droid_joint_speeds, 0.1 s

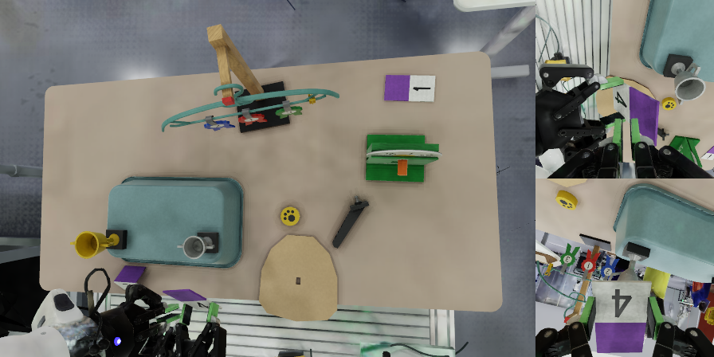R joints 38 -17 42 -138 -58 122 -82, 245 50 199, 84 1 -55, -17 95 -25, 61. L joints -46 -35 0 -135 -12 111 -140, 258 74 277, -2 -26 -97, 98 17 -7, 11. Camera 467 -210 860, 5 19 -98, 1 -98 -19

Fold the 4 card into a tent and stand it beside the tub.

[-0.01, 0.02, 0.01, 0.01, -0.03, -0.02, 0.00, 0.76, 0.00, 0.00, 0.00, 0.00, 0.00, 0.00, 0.00, 0.87]
